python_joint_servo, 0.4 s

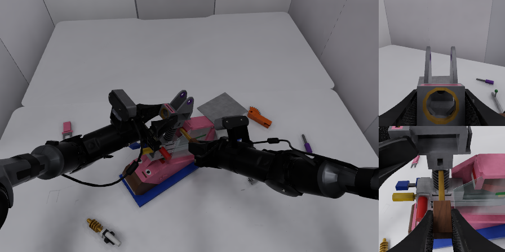R joints 31 98 -47 -26 -23 48, 358 -9 183, 61 67 -43, 48 -74 -47, 16. L joints -13 106 -57 59 -57 -34, 424 54 230, 51 -85 -11, -86 -52 -2, 38. Camera 7 37 688, 63 -5 -77, -8 -100 0
right.servo_j([0.549, 1.719, -0.820, -0.456, -0.406, 0.839])
right.gripper.move(0.016)
left.servo_j([-0.235, 1.859, -1.000, 1.021, -0.999, -0.599])
left.gripper.move(0.038)

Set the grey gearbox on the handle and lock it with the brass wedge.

right.gripper.move(0.000)
left.servo_j([-0.234, 1.861, -0.982, 1.008, -0.998, -0.596])
left.gripper.move(0.000)
